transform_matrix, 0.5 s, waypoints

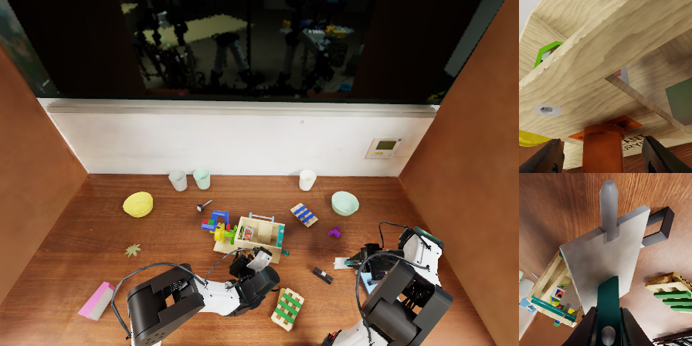R 249 -355 144, 28 58 -76, -93 -4 -37, 12. L 309 -5 76, 92 14 -38, -16 -74 -66, 48. Camera -57 -32 886, 69 -3 -73, -1 -100 3
right matrix: 0.248 -0.927 0.280 0.249 -0.813 -0.042 0.580 -0.355 -0.526 -0.371 -0.765 0.144; gripper: 0.012
left matrix: 0.368 -0.163 0.915 0.309 -0.664 -0.735 0.137 -0.005 0.651 -0.658 -0.379 0.076; gripper: 0.048

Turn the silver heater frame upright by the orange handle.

right matrix: 0.641 -0.702 0.310 0.276 -0.714 -0.398 0.576 -0.335 -0.281 -0.590 -0.757 0.138; gripper: 0.000
left matrix: 0.376 -0.157 0.913 0.308 -0.700 -0.694 0.169 0.002 0.607 -0.703 -0.371 0.066
